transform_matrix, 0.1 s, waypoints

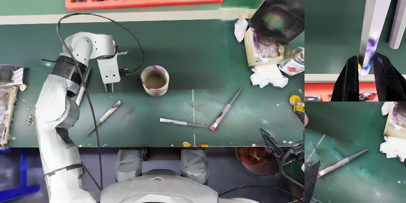R 164 -276 192, 74 32 -59, 40 -92 0, 82. L 389 140 55, 29 9 -95, -13 99 6, 12. Camera 156 -9 701, 12 4 -99, -1 -100 -4
right matrix: 0.540 0.398 0.742 0.164 0.230 -0.917 0.325 -0.276 0.809 -0.005 -0.587 0.192; gripper: 0.082
left matrix: -0.950 -0.129 0.286 0.389 -0.106 0.990 0.094 0.140 -0.295 0.059 -0.954 0.055; gripper: 0.012

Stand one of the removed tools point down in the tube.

right matrix: 0.540 0.398 0.742 0.164 0.231 -0.917 0.325 -0.276 0.810 -0.004 -0.587 0.192
left matrix: -0.945 -0.085 0.316 0.389 -0.075 0.996 0.046 0.140 -0.319 0.020 -0.948 0.057; gripper: 0.000
